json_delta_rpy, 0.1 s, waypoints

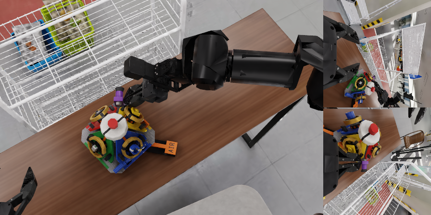R 539 -55 139, 32 55 -77, 85 -52 -1, 0. L 483 290 239, 77 -47 -43, -52 -85 0, 76. Camera 152 51 1089, 31 -18 -93, -51 -86 0

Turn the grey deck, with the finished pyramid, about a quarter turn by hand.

{"right": {"position": {"x": 22.1, "y": 26.0, "z": 2.2}, "rotation": {"roll": 0.2, "pitch": -0.7, "yaw": 16.3}}, "left": {"position": {"x": -0.4, "y": 0.3, "z": 0.0}, "rotation": {"roll": -0.3, "pitch": 0.0, "yaw": -0.3}}}
